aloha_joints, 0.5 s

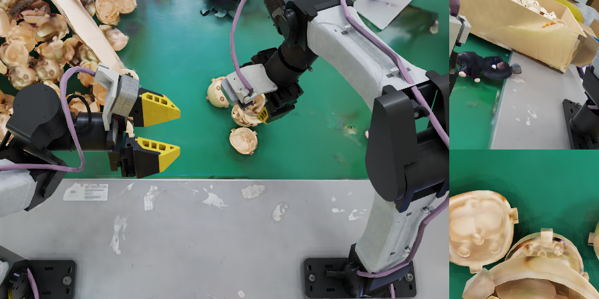R joints 20 115 86 -66 -25 -101, 311 -112 67, -21 37 -90, 86 50 1, 52. L joints -27 80 23 55 62 -26, 209 29 196, 2 -100 -2, -88 -3 47, 76. Camera -7 -8 849, 28 -6 -96, -1 -100 6
[-0.466, 1.399, 0.403, 0.956, 1.085, -0.454, 0.81, 0.350, 2.004, 1.501, -1.148, -0.436, -1.767, 0.55]

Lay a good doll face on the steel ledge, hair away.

[-0.467, 1.403, 0.394, 0.999, 1.101, -0.465, 0.81, 0.345, 1.975, 1.521, -1.176, -0.438, -1.773, 0.42]
